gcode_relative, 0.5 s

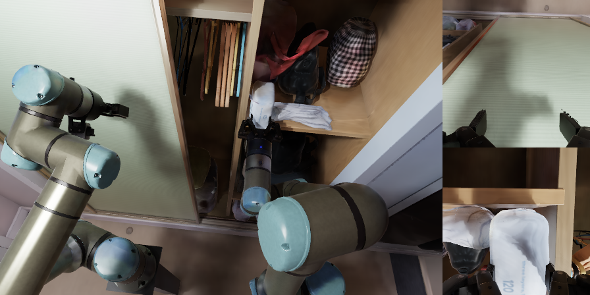R 474 -88 853, 100 0 1, 0 100 0, 56. L 365 366 931, 48 0 -88, -2 100 0, 88. Camera -97 2 1578, 51 3 -86, 10 -99 2

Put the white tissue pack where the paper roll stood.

T1 G91 G1 X8.3 Y-13.8 Z-3.4 A0.0 B0.0 C0.0 S16.0
